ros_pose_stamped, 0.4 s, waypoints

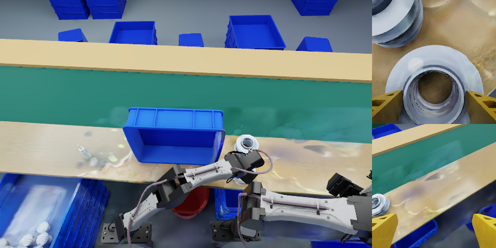R 62 -517 377, 71 -49 -51, -58 -81 -3, 82. L 247 -294 61, 33 -37 -87, -75 -66 0, 68. Camera -116 -24 974, 57 -1 -82, -2 -100 -1
right_pose: {position: {x: 0.0619, y: -0.5172, z: 0.3767}, orientation: {x: 0.825, y: -0.274, z: 0.474, w: 0.137}}
right_gripper: {position: 0.0820}
left_pose: {position: {x: 0.2471, y: -0.2945, z: 0.0609}, orientation: {x: 0.880, y: -0.400, z: 0.233, w: 0.104}}
left_gripper: {position: 0.0676}

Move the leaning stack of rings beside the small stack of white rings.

right_pose: {position: {x: 0.0620, y: -0.5171, z: 0.3770}, orientation: {x: 0.825, y: -0.274, z: 0.474, w: 0.138}}
right_gripper: {position: 0.0819}
left_pose: {position: {x: 0.2472, y: -0.2941, z: 0.0627}, orientation: {x: 0.880, y: -0.400, z: 0.233, w: 0.104}}
left_gripper: {position: 0.0822}
